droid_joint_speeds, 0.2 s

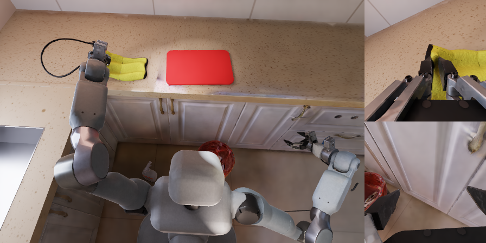R joints -90 27 86 86 26 -33 -78, 420 -559 534, 69 42 -59, 52 -85 0, 101. L joints 64 74 -19 -88 -138 25 4, 614 456 911, 85 29 -45, 9 -91 -41, 11. Camera -138 31 1602, 50 3 -87, 6 -100 0

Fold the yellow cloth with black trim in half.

[0.00, 0.00, 0.00, 0.00, 0.00, 0.00, 0.00, 0.00, 0.01, 0.38, -0.11, -0.17, 0.20, -0.07, -0.24, 1.00]
